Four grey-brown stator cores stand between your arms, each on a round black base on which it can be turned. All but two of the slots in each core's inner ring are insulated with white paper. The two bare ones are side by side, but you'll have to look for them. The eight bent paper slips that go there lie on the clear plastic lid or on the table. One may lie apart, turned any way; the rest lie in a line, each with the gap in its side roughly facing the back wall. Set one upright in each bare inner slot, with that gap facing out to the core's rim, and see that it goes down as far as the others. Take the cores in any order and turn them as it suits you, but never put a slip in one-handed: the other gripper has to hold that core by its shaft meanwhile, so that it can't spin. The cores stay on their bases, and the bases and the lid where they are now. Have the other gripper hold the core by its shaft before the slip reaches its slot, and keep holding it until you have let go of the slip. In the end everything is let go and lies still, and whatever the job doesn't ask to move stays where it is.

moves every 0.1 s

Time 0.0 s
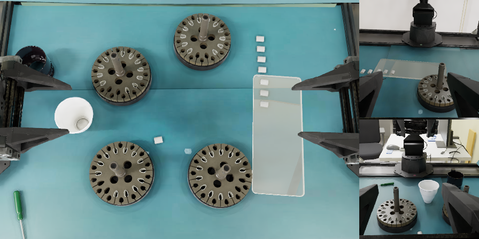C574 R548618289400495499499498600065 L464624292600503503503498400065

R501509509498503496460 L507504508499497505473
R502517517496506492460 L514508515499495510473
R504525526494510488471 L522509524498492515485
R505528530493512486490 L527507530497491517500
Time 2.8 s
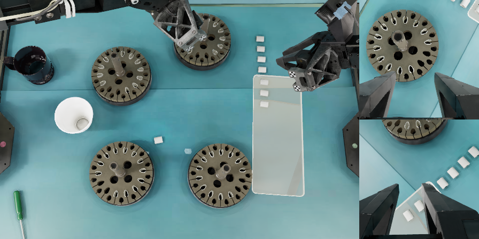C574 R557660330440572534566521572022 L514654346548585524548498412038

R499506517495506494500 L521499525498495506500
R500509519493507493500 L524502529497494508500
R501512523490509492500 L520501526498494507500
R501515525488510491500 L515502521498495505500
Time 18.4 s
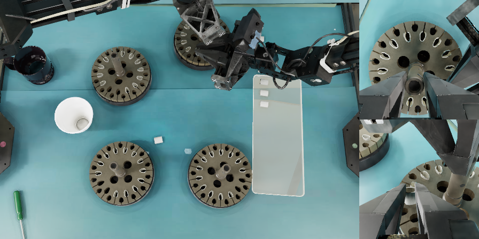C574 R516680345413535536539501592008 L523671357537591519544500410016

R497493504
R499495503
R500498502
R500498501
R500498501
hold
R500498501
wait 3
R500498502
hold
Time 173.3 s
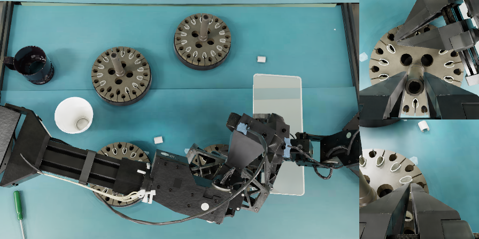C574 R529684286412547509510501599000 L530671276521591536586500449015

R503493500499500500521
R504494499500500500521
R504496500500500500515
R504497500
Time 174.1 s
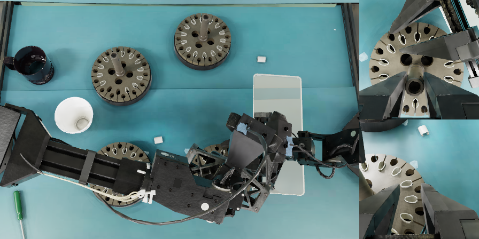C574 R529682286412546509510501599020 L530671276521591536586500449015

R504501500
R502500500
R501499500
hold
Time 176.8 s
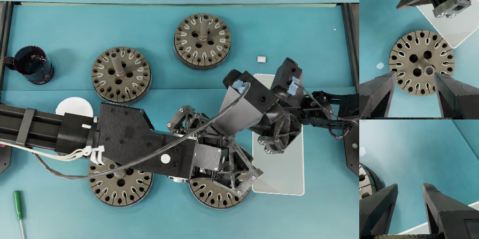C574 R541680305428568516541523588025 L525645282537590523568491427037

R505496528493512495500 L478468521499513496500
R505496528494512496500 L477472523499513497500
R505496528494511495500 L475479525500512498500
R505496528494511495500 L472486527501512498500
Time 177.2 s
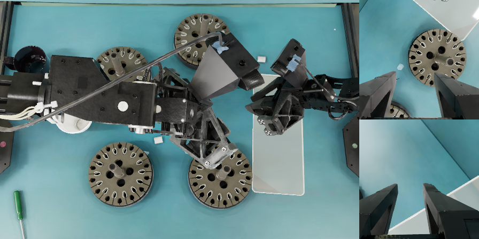C574 R545680313437575519555526579025 L517636290543589516554489417037

R505496528494512496500 L471490526501511499500
R505497527493512496500 L471496528501510499500
R505497527493511495500 L471501528501509500500
R504498527494511495500 L471506528501508501500
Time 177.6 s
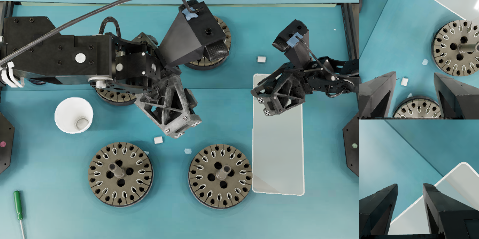C574 R549680321445581521567528568025 L507634301545589513543491410037

R505500526494511494500 L471510527501507501500
R505501526493510494500 L472513527501506501500
R505501526493510494500 L473514526501506501500
R505502526493510494500 L473517525501506502500
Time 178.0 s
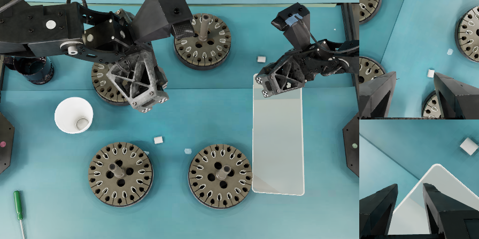C574 R552681329454587520577528557025 L497637311544589511535495406037

R505502524493510493500 L474520525501505502500
R505502524492510493500 L474521525500505502500
R505503523492509493500 L475524524500505502500
R504503523492509493500 L475524524500504501500
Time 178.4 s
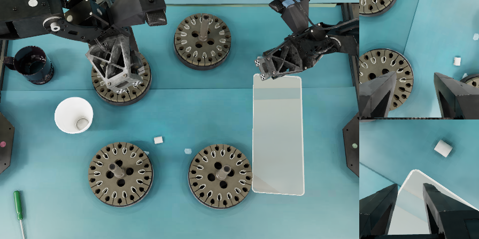C574 R555683335465592516586525545025 L488644321543590510528498404037

R504503522492509493500 L476525523500504501500
R503503521492508493500 L478526521500505501500
R503503518493507494500 L481526518500505501500
R501503515494506495500 L484523514500505501500
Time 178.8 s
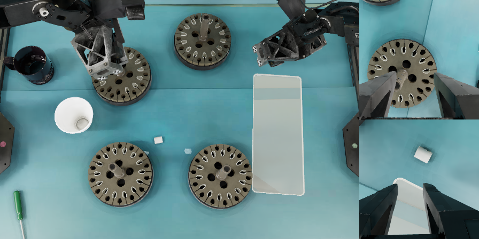C574 R558685340474596509591521535025 L480651329542590509521500402037

R500502513495505496500 L488520510500504501500
R499500511496503497500 L490516508499503500500
R498499509498503498500 L494512504
R498501510498503498500 L496511503
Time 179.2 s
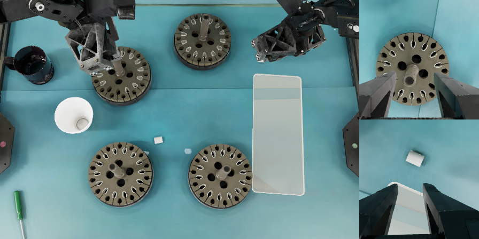C574 R559686342479598505593519530025 L477655332543590508517501401037

R498502510498503498500 L496512501499501501500
R499502510497503498500 L496512501
R499502511497503498500 L496513501
R499503510497503497500 L496514501498501502500
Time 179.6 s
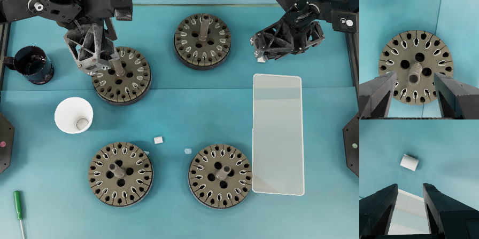C574 R560688343483598501595516527025 L476656333543590508515502401037

R499502510498503497500 L496514502498501502500
R498501509498502498500 L497513502
R498499508496523500500 L498512500497499502500
R498498507493545501500 L499510499
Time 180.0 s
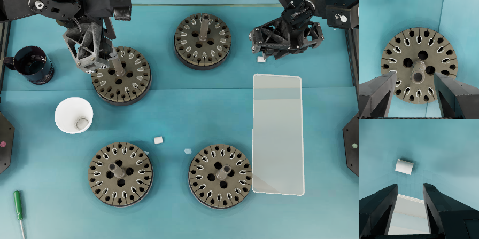C574 R560689344485599499599515508025 L475658334542590508515502401037

R497498507492556501500 L499509498
R497498506492557501500 L499509498
R497498506492557501500 L499509498
R497498505492557501500 L499508498
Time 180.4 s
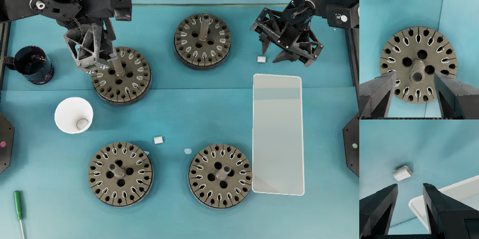C574 R560689345485599500577511437025 L475659334541591507515501401037

R497498505492558501500 L500506498
R498498504491557501500 L500504499
R498497504491557501500 L500503500
R498498503491557501500
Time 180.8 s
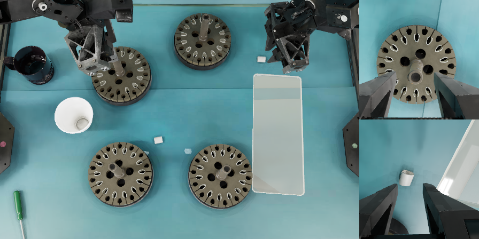C574 R560689345486599500513502401025 L475660334541591506515500401037

R498498504495536501500
R498498503498514500500
R498498503
R499498503
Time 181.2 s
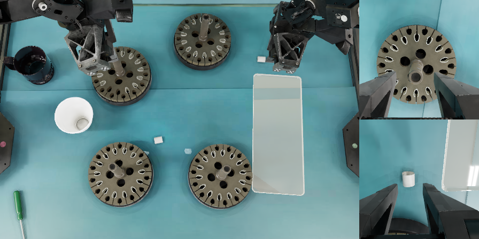C574 R560689345486599500491499400025 L475660334541591506515500401037

R498498503
R498498503
R498498503
R499500502
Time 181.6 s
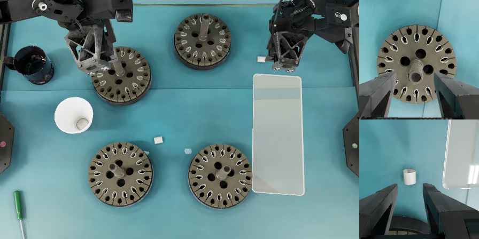C574 R559689346486599500491499400025 L475660334541591506515500401037

hold
hold
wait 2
R500506500 L500509499
R500511500 L500516499
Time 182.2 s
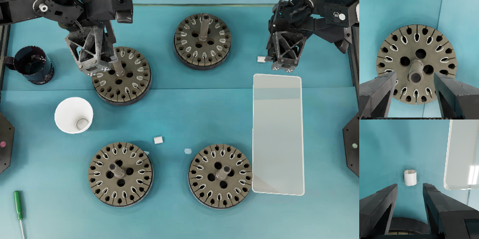C574 R559690346486599500491499400025 L475662334541591506516500401037

R500513500 L501518500
R500512499 L501516499
R502511497 L500513499
R503510497 L500510499
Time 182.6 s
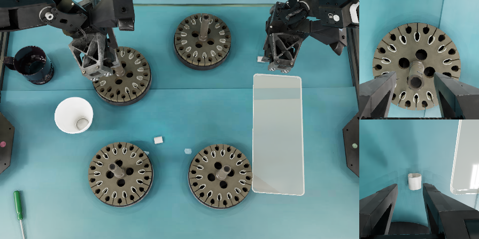C574 R558692347485599501490500400025 L475667334541591506516500401037

R503510496 L500508499
R503511495 L500508499
R503511495 L500509499
R504512495 L500509499
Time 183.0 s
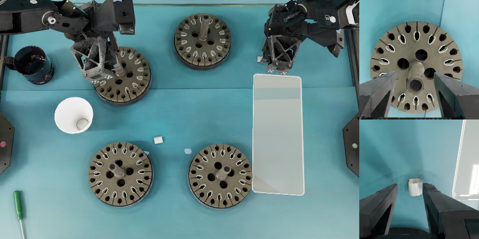C574 R558695347485599501490500400025 L475670334541591506516500401037

R504509495 L500506499
R504506495 L501502499
R504504495
R504504494
R504504494
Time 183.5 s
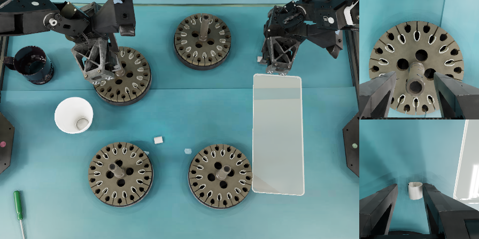C574 R558696347485599501490500400025 L475671334541591506516500401037

R504504495
R502502496
R502502498
R502502497
R501501498
R501501498
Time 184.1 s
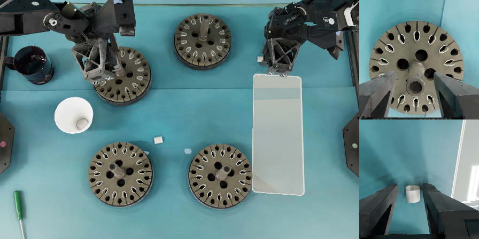C574 R559697346485599501491499400025 L475671334541591506516500401037

R501501498500499500475 L500500500501501500462
R502501499500500500475 L500500500500501500462
R502501497500500500488 L500500500500500500477
R501501498500500500494 L500500500500500500485
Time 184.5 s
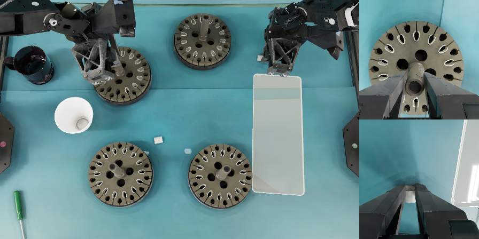C574 R559697347485599501491500400008 L475671334541591506515500401016

R501501499500500500494 L500501500500500500485
R501501499500500499494 L500500500500500500485
R501501498
R501501498
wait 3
R501501498
R501501498
hold
R501492499
R502484499
R500470499
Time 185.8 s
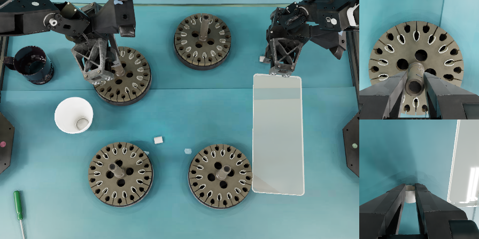C574 R560695345487599500491498400008 L475671334541591506515500401016

R497460501
R495469503505478502493
R494481505508457502493
R494490505510446502493
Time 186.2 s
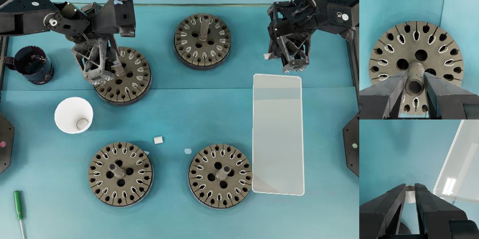C574 R561688344487599499525502403008 L475671334541591506515500401016

R494491505510445502493
R494492506510445502493
R494491507511445502493
R495492507511445502493
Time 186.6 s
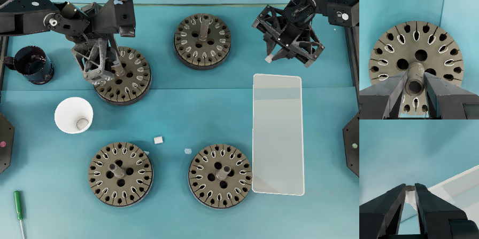C574 R561688344487599498583510445008 L475671334541591506515500401016

R494492507511444502493
R494492507511444502493
R494492507510444503494
R490489506513461504493
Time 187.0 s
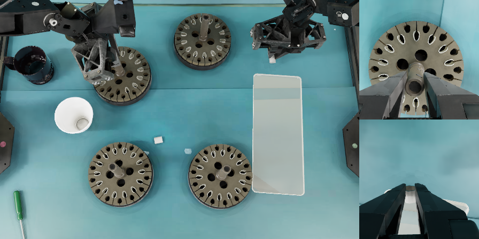C574 R561688344486599498598514514008 L475671334541591506515500401016

R487485506515480507493
R481483503517487509493
R476484497517485509493
R471486494516484509493
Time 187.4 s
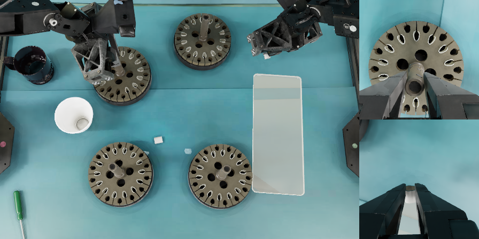C574 R555684345477597512592517534008 L475671334541591506515500401016

R468486494516484509493
R464486493516484509493
R461486491515483510493
R457486490514483510493
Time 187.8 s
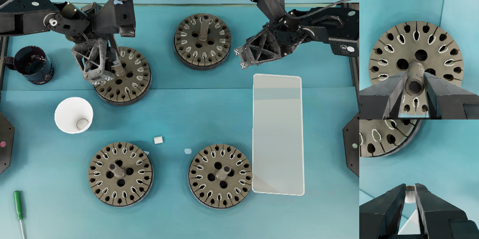C574 R544682342465591523582518554008 L475671334541591506515500401016

R456486489513483510493
R468490493509488507493
R466490493509488508493
R459489493510487509493
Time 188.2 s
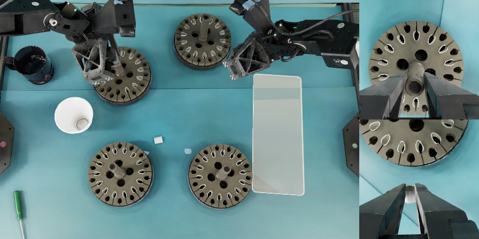C574 R535681339456586526572517567008 L475671334541591506515500401016

R462488494509489509493
R459488491509488509493
R455487492509488510493
R457487492508489510493
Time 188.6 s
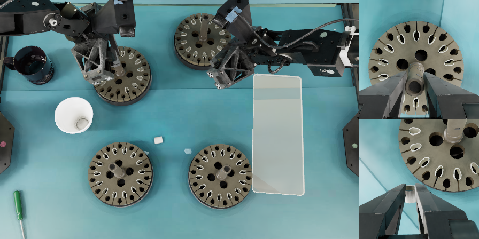C574 R523680336446580526561516578008 L475671334541591506515500401016

R456487490508488510493
R453487490509488511493
R455486490508490511493
R454486488508489512493
